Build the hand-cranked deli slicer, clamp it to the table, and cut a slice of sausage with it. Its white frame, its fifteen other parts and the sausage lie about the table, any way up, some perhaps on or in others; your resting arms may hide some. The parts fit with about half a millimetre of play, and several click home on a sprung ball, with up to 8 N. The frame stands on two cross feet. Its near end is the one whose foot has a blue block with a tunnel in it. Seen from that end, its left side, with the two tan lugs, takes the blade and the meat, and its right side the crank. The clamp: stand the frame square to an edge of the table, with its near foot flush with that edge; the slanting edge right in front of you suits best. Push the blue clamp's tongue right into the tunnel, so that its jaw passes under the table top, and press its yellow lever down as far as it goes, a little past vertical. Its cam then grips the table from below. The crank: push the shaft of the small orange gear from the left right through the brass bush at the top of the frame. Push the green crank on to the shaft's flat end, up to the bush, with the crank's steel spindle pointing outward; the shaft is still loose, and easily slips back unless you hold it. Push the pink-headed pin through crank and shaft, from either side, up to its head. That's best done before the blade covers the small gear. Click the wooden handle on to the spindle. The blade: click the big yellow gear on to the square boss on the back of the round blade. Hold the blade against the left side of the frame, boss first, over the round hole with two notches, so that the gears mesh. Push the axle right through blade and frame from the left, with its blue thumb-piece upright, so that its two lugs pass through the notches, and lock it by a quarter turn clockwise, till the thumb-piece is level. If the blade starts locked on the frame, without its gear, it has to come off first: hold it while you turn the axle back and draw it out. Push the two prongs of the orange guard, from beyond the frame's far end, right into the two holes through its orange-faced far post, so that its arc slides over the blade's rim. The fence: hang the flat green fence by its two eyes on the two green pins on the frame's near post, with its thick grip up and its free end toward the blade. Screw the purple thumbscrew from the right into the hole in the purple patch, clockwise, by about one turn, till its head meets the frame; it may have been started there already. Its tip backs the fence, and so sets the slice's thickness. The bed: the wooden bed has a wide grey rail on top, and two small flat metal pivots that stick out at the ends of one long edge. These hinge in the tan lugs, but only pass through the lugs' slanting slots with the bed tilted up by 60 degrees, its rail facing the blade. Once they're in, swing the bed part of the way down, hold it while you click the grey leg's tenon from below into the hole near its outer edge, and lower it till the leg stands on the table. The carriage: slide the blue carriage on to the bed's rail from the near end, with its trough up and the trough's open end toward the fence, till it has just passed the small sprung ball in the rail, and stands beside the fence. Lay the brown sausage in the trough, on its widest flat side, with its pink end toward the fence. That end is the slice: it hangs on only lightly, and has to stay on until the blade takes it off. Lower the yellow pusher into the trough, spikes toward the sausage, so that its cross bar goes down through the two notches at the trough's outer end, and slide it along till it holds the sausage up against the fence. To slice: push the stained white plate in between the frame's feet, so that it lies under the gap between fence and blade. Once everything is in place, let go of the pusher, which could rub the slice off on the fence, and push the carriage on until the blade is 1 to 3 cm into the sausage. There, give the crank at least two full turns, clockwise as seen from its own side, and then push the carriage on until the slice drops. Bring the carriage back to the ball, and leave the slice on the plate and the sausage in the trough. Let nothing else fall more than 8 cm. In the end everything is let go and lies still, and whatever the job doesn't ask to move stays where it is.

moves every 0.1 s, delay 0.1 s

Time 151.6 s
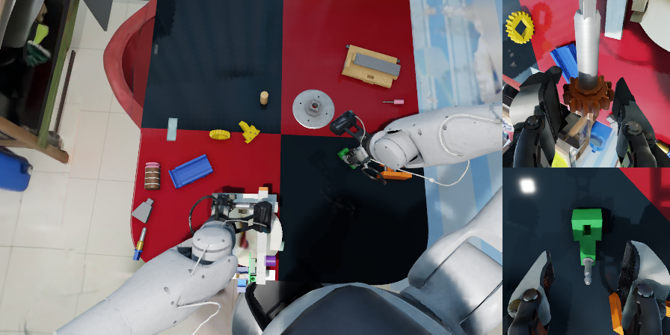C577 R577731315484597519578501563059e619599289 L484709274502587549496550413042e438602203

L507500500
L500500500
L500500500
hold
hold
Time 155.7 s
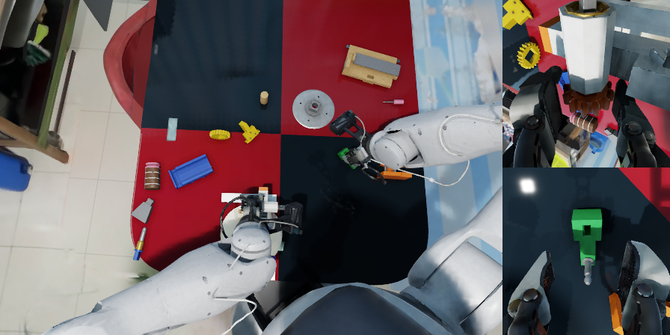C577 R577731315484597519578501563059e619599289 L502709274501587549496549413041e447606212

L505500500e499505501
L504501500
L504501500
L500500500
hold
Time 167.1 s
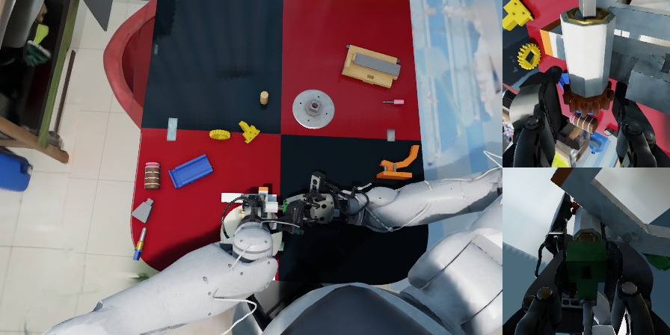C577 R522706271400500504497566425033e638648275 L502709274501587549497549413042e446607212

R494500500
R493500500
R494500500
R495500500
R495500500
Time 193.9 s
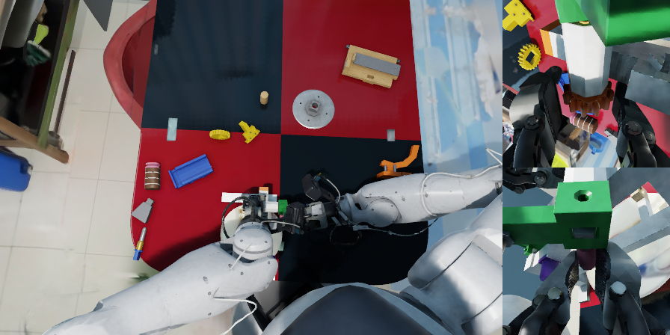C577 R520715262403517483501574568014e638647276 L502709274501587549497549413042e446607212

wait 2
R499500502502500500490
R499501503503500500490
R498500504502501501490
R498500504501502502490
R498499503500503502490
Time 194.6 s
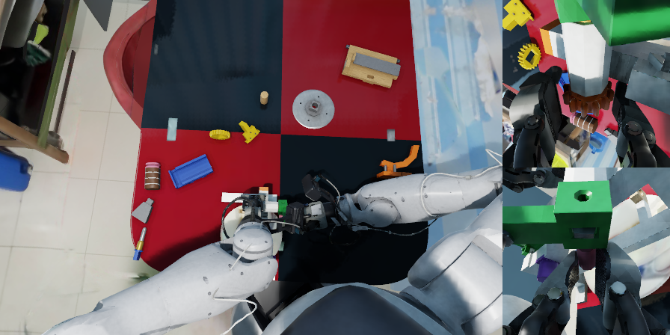C577 R520715262403516484500572570014e638648275 L502709274501587549497549413042e446607212

R498499503498503502490
R499499503498501500490
R500499503497500499490
R501499503499499499490
R501500503500498498490
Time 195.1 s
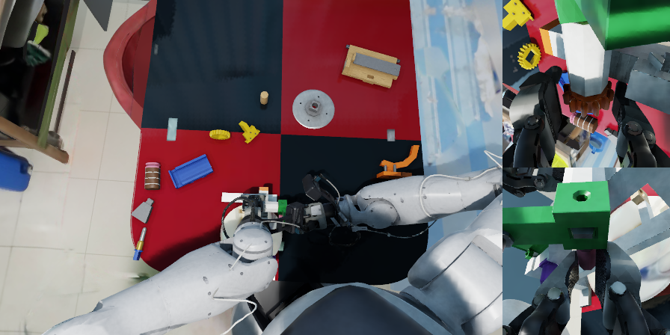C577 R519714262402515484500575566014e638649275 L502709274501587549497549413042e446607212

R501500503502498498490
R501500504503499498490
R500500504502501500490
R498500504502502502490
R498499504
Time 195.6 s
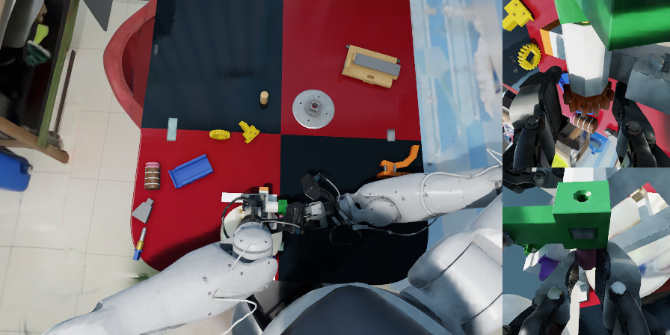C577 R520715262403516483500573568014e638648276 L502709274501587549497549413042e446607212

R499499503
R500499503
R500499503
R499499503
R499499503
R499499503
R499499503
R499500503
R499500502
R500498504
R500497506
R500496507
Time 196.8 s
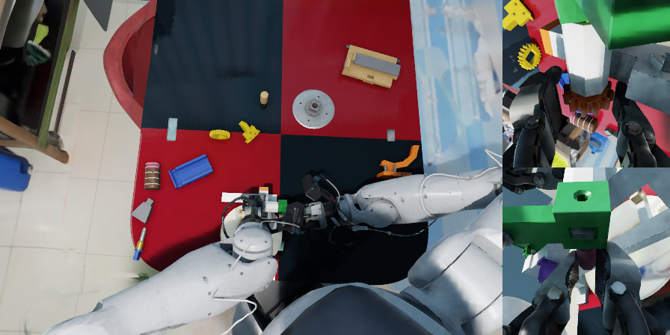C577 R520715262403516484500573568014e638648275 L502709274501587549497549413041e446607212

R499495508
R499494509
R500500500500500500490
hold
hold
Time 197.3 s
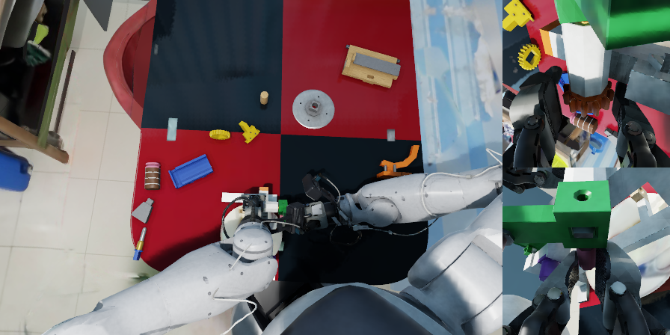C577 R520715262403516483501573568014e638648276 L502709274501587549497549413041e446607212

hold
R499500502502501501490
R498500503504502502490
R498500503501503502490
R499499503498502502490
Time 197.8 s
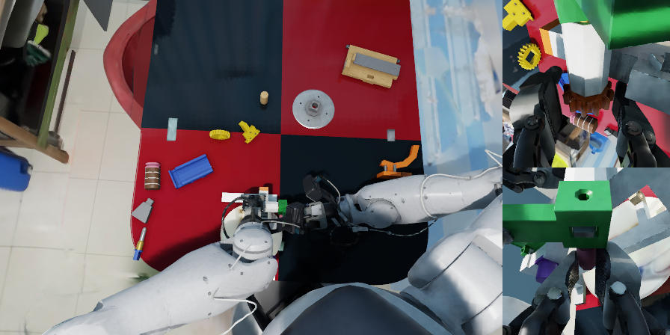C577 R520715262402515485500571570014e638648275 L502709274501587549497549413041e446607212

R499498502496501501490
R500499503496500500490
R500500503498499498490
R500500504500498497490
R500500504502498497490
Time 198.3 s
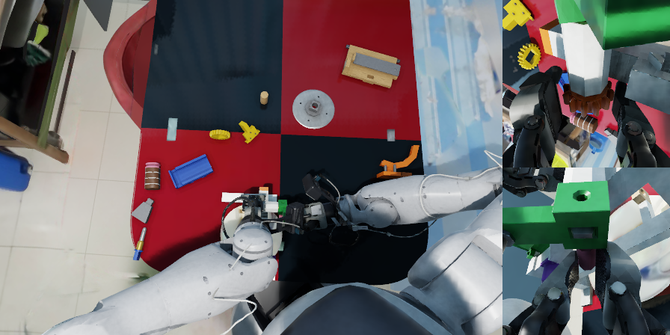C577 R520714262403515483500575566014e638649275 L502709274501587549497549413041e446607212

R500500504503498498490
R499500504504500499490
R499500504505501500490
R499499504502502501490
R499498503498502502490
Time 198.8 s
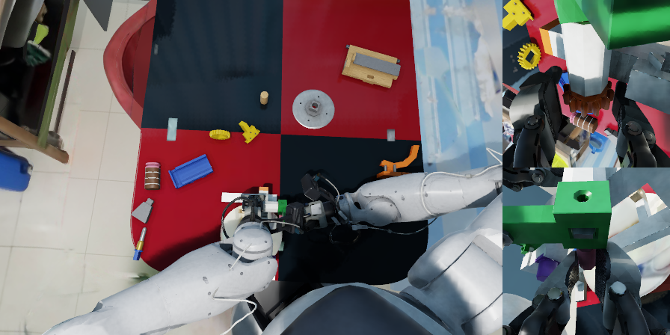C577 R520715262403518483501572569014e638647276 L502709274501587549497549413041e446607212

R499498503498502502490
R499499503
R499499503
R500499503
R500499503
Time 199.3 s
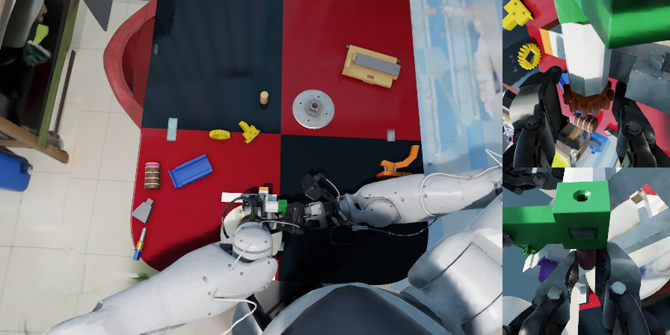C577 R520715262403516484500573568014e638648276 L502709274501587549497549413041e446607212

R500499503
R499499503
R499499503
R500500503
R500500502
R500498504
R500497506
R500496507
R499495508
R499494509
R500500500500500500490
hold
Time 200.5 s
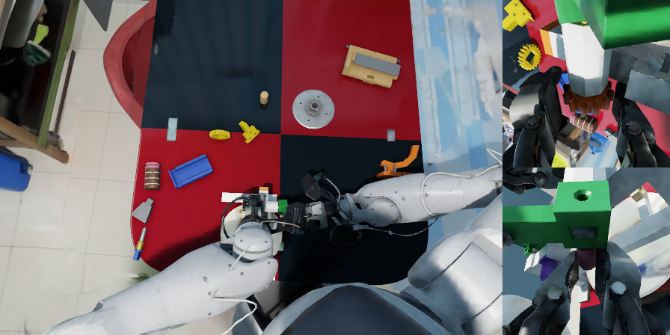C577 R520715262403517483501574567014e638647276 L502709274501587549496549413041e446607212

hold
hold
hold
R499500502501502502490
R498500503502504504490
R499499503499503502490
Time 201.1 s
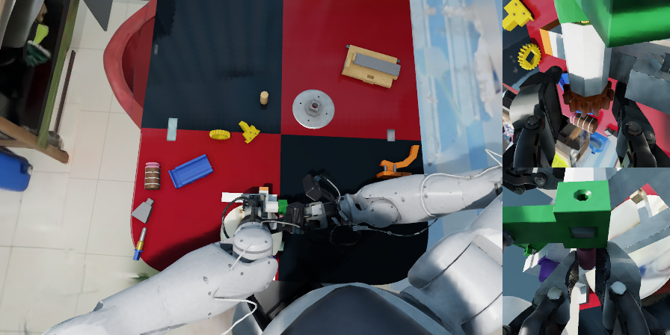C577 R520715262402514485500573569014e638648275 L502709274501587549496549413041e446607212

R499499502496500500490
R501500503497498498490
R501501504499497497490
R502501504502497497490
R502502505504498497490
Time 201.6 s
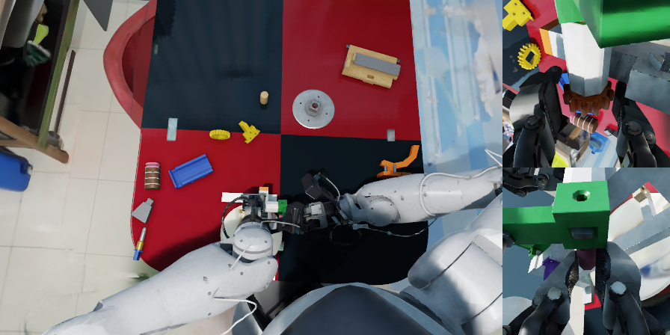C577 R520714262403516481500576565014e638648276 L502709274501587549497549413041e446607212

R501501505505500498490
R501501505506501500490
R500500505504503502490
R499499504502504503490
R499499503499502502490
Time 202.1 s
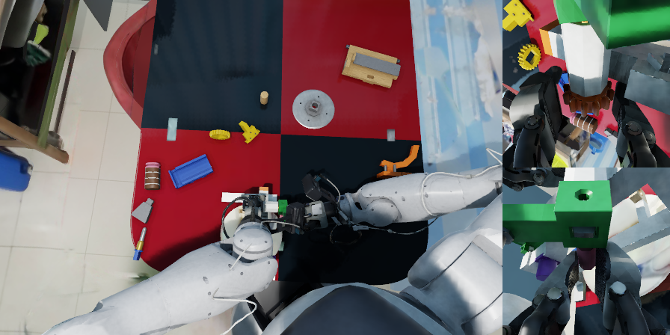C577 R520715263403517483500571570014e638647276 L502709274501587549497549413041e446607212

R500499503496500500490
R500499503
R500500504
R500500504
R500500504
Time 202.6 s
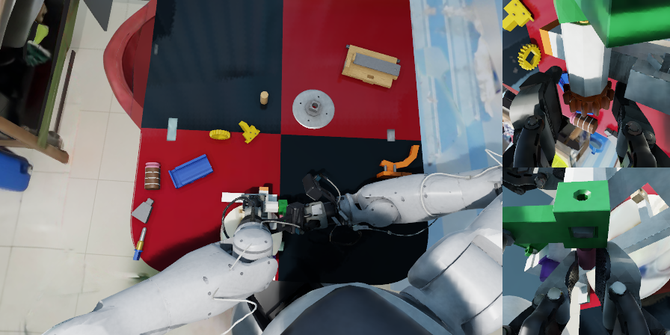C577 R520714262403515483500574568014e638648276 L502709274501587549497549413041e446607212

R500500504
R500500504
R500500504
R500500504
R500500503
R500501503
R500499505
R500497507
R500497507
R499496508
R500500500500500500490
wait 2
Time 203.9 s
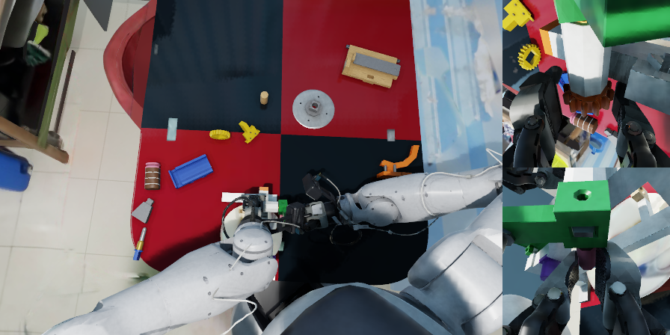C577 R520714262403516483500574567014e638648276 L502709274501587549497549413041e446607212

hold
R500503497
R500506494
R500509491
R501510489
R502511488
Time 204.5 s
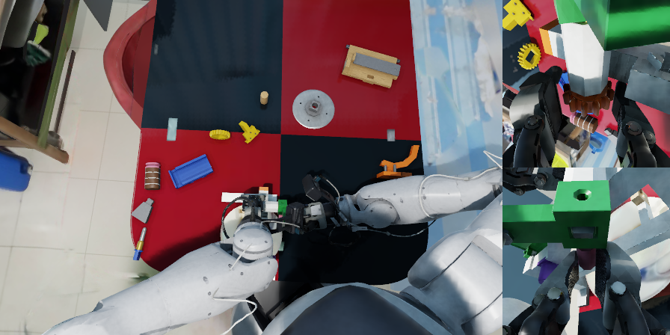C577 R519716261402515484500573568014e638650275 L502709274500587549496549413041e446607212

R503508492
R503507492
R502508491
R503509490
R503509490
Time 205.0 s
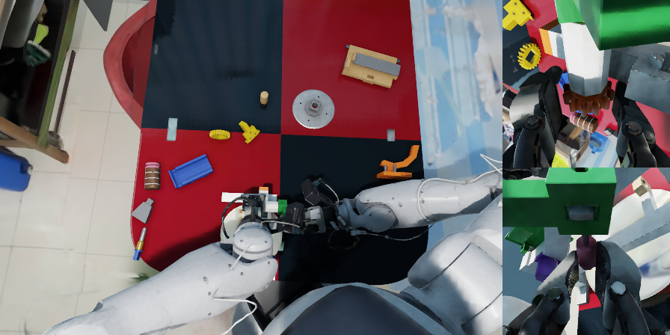C577 R519717259402515484500573568014e638652273 L502709274500587549496549413041e446607212

R502507492
R502505495
R502504496
R503504496
R502504496
R502504496
R502503495
R502503495
R502503495
R502503495
R502503495
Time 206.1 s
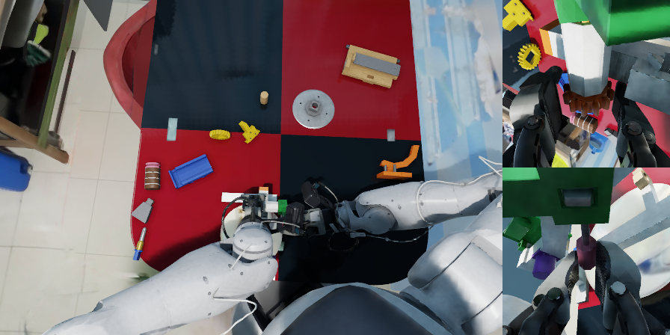C577 R519719258403515484500574568014e638653273 L502709274501587549497549413041e446607212

R502502497
R501501498
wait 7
R500500502
R500500505501501501490
R500498506
R500497506
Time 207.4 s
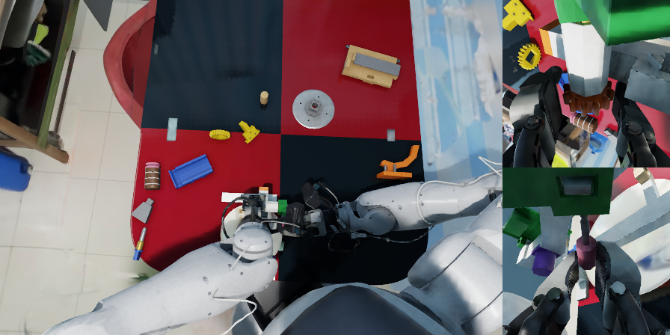C577 R520719258403515484500573568014e638652273 L502709274501587549497549413041e446607212

R500495506
R499494508
R498494508
R499495508
R499495508
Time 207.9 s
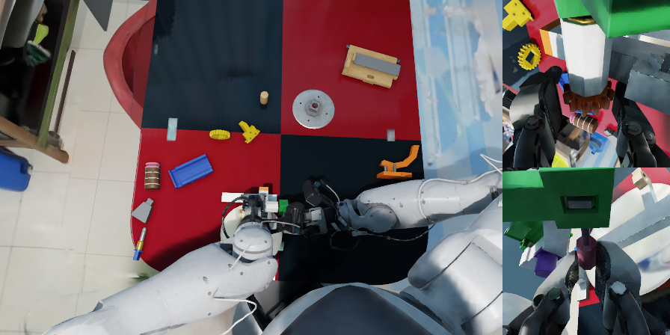C577 R520718259403515483500574568014e638651274 L502709274501587549497549413041e446607212

R499494509
R499496507
R499495509
R498493510
R500500500500500500490
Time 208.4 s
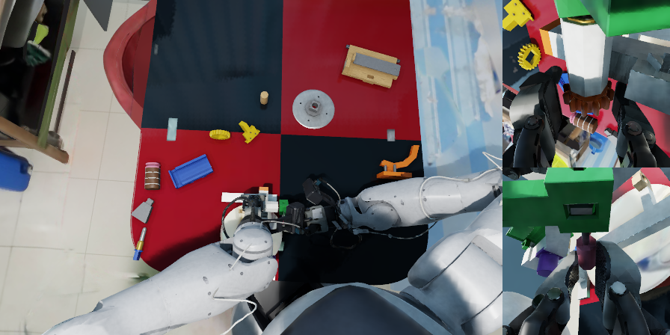C577 R521717260403516482500574567014e638649275 L502709274501587549497549413041e446607212

R500500500
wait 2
R499500501
R499500502
R498501502
R498501502501501501490
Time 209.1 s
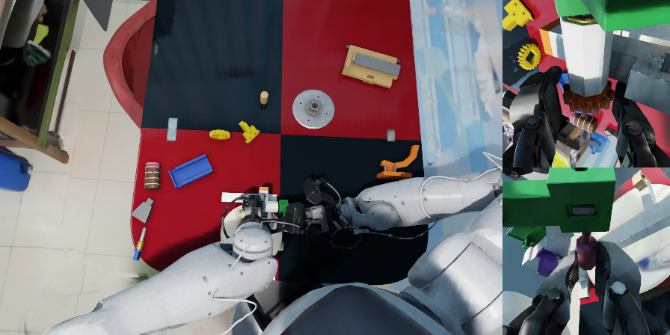C577 R521717260403516482500574567014e638649275 L502709274501587549497549413041e446607212

R497500503
R497500503
R498499504
R498498506
R498496507
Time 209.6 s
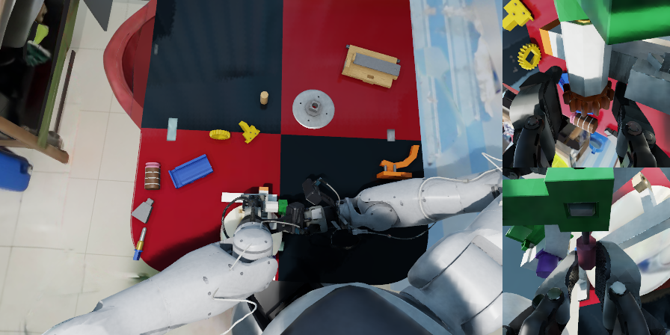C577 R520717260403516483500574567014e638650274 L502709274501587549497549413041e446607212

R498495509
R498494510
R499494510
R499494510
R499494509
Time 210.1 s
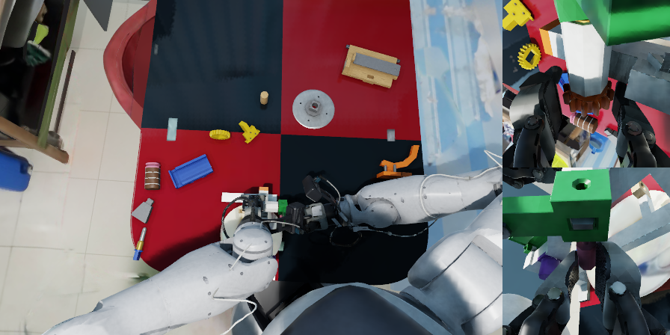C577 R520715262403516483500574567014e638648275 L502709274501587549497549413041e446607212

R499496508
R498495509
R498495509
R498494510
R500500500500500500490
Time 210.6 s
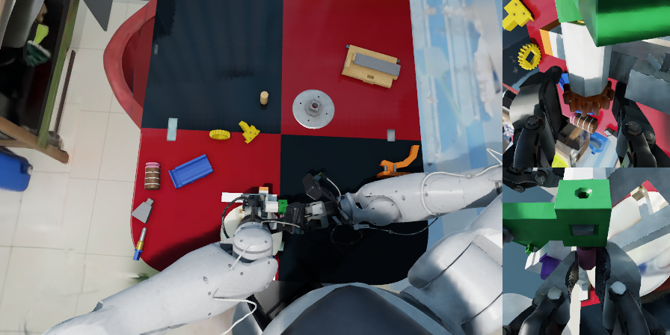C577 R521714262403516482500574567014e638647276 L502709274501587549497549413041e446607212

hold
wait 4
R499500502501501501490
R498500502
R498500502501502501490
R499499504
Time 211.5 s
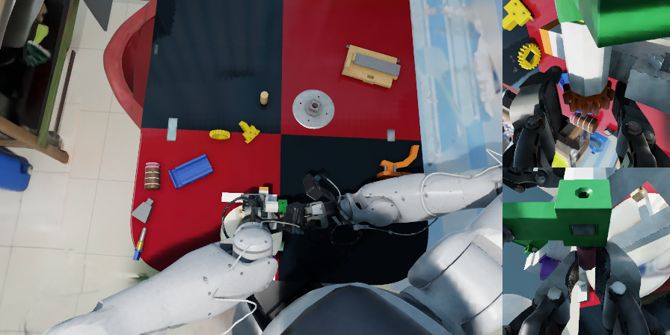C577 R520715262403516483500573568014e638648276 L502709274501587549497549413041e446607212

R499498505
R499496507
R499495508
R499495508
R498494510
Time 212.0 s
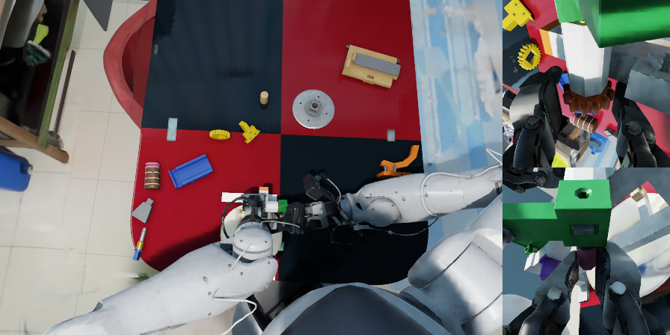C577 R520714262403516483500574568014e638647276 L502709274501587549497549413041e446607212

R500500500500500500490
hold
hold
hold
R499500502502500500490
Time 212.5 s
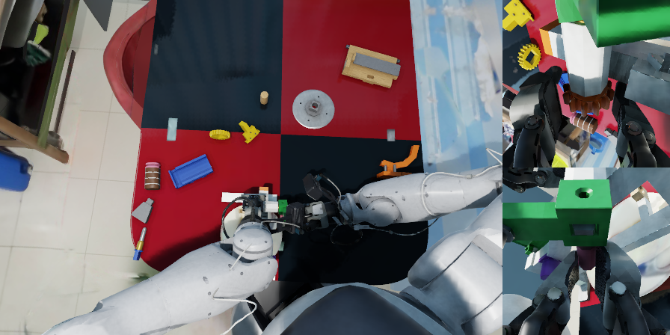C577 R520714262403516483500574568014e638647276 L502709274501587549497549413041e446607212

R497501504503501500490
R497500504502502501490
R497499503501502502490
R498499503500502502490
R498499503498502502490
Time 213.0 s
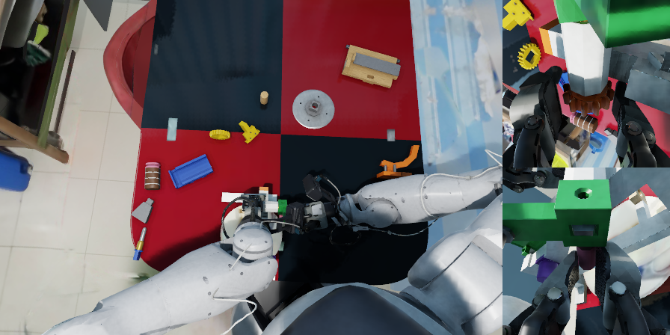C577 R520715263402515484500572569014e638648275 L502709274500587549497549413041e446607212

R499499503497501501490
R499499503
R500499503499500499490
R501500503499499498490
R501500504501498498490
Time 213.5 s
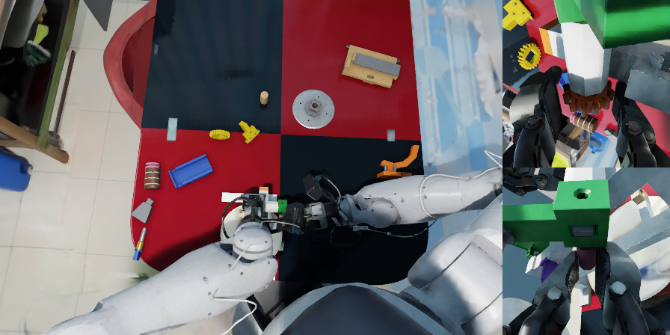C577 R520714262402514483500575566014e638649275 L502709274501587549497549413041e446607212

R500500504503499498490
R499500504
R498500504502502501490
R498499504
R499499503
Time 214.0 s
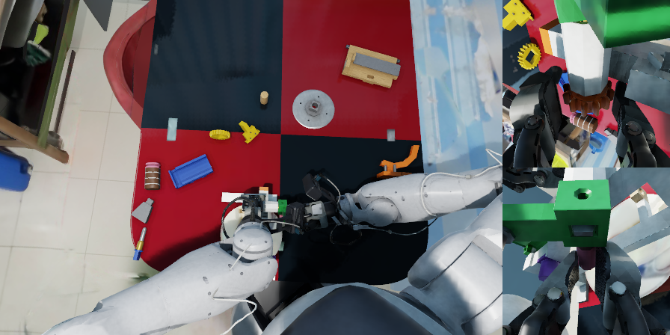C577 R520715262403516483500573568014e638648276 L502709274501587549497549413041e446607212

R499499503
R499499503
R499499503
R499499503
R499499503
R499499503
R499499503
R499500503
R499498504
R499496506
R499496507
R499495508
R498494509
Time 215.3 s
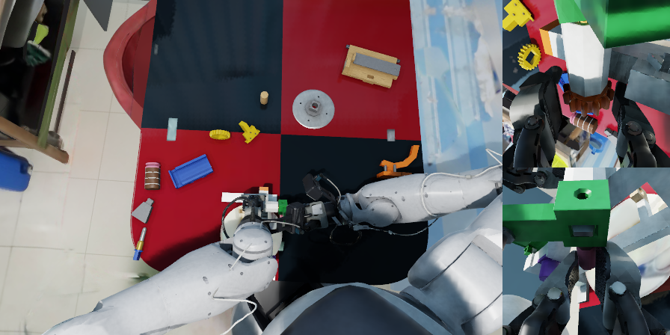C577 R520715262403516483500573568014e638647276 L502709274501587549497549413041e446607212

R498493510
R500500500500500500490
hold
hold
hold
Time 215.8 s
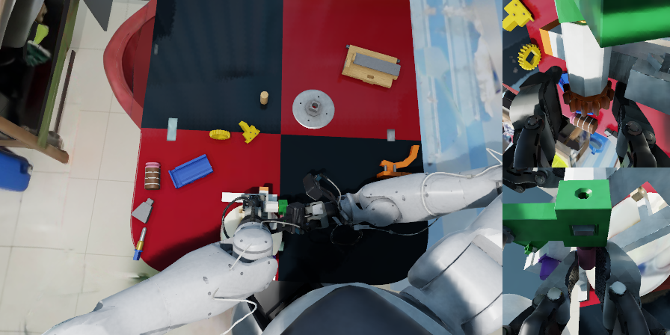C577 R520715262403516483500574568014e638647276 L502709274501587549497549413041e446607212

hold
R499499502502501501490
R498500503504502502490
R499499502501503503490
R499498502498503503490
R500498502496501501490
R500498502496500500490
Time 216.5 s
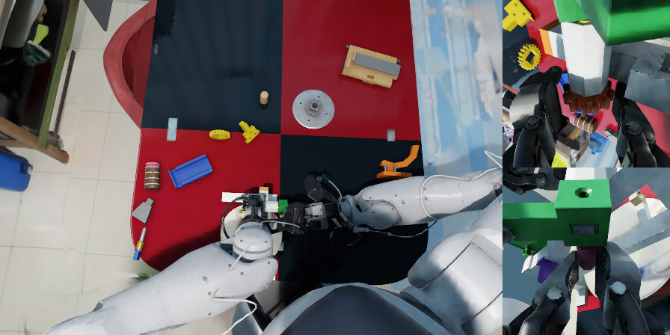C577 R520714262402513485500574568014e638648275 L502709274501587549497549413041e446607212

R500499503498499498490
R501500503500498497490
R501500503502498498490
R500500504503498498490
R499500504504499499490
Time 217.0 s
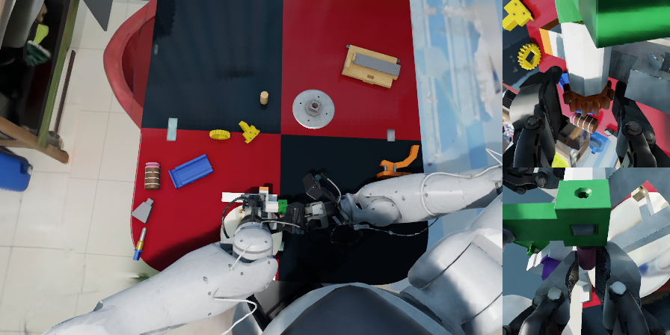C577 R520714262403516482500574567014e638647276 L502709274501587549496549413041e446607212

R499499504505501500490
R499499503502502502490
R499498502498502502490
R499498502
R500498503
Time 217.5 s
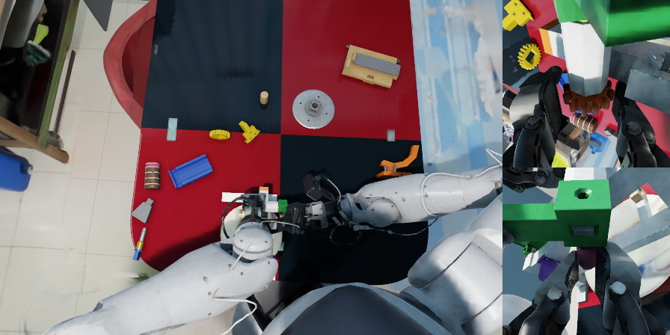C577 R520715262403516483500573568014e638647276 L502709274501587549496549413041e446607212

R500499503
R500499503
R500499503
R500499503
R500499503
R500499503
R500499502
R500499502
R500498504
R500496506
R500495506
R499495507
R499494509
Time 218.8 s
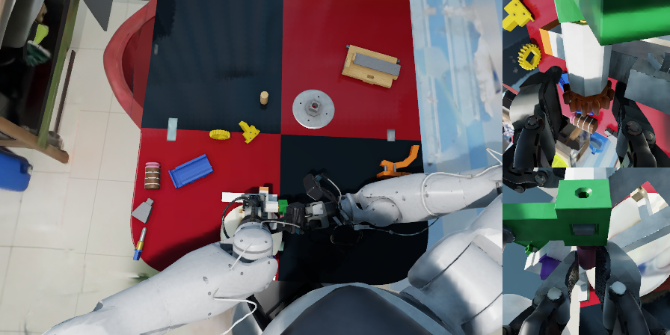C577 R521714262403516483500574568014e638647276 L502709274501587549497549413041e446607212

R499493510
R498492511
R500500500500500500490
hold
hold
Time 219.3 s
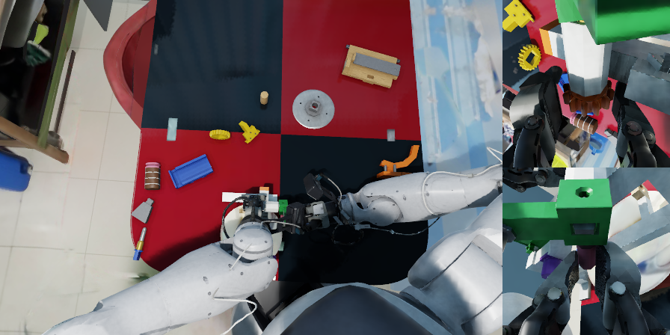C577 R521714262403517482500574567014e638647276 L502709274501587549497549413041e446607212

hold
hold
R498499502501502502490
R496499503503505505490
R496498502500503503490
R498498501495501501490
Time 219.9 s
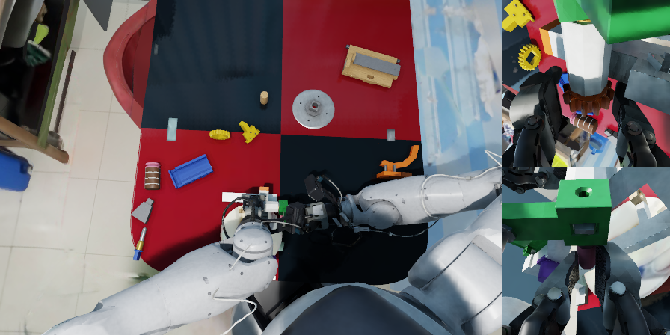C577 R520714262402513486500573568014e638648275 L502709274501587549497549413041e446607212

R499498502497498499490
R500499503499497497490
R501500503502497497490
R501500504504498498490
R501500504505499499490
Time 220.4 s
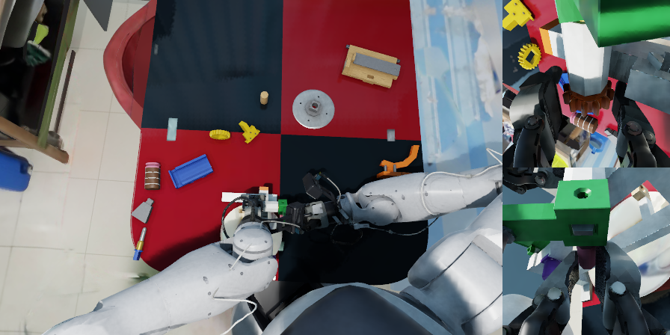C577 R521714262403516482500574567014e638647276 L502709274501587549497549413041e446607212

R500500504505501500490
R499499503504503502490
R499498503502504503490
R499497502498502502490
R499497502496500500490
